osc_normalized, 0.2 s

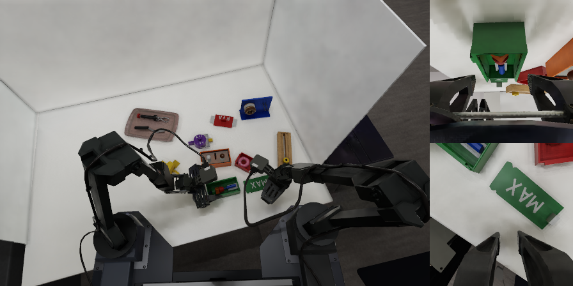R 140 -196 72, 5 16 -99, 75 -66 -6, 19. L 169 -6 61, 13 -73 -68, 99 17 1, 67. Camera -118 6 942, 47 -2 -88, -5 -100 -1

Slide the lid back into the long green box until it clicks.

[0.022, -0.082, -0.005, -0.047, 0.032, -0.219, 0.46, 0.000, 0.000, 0.000, 0.000, 0.000, 0.000, -1.00]
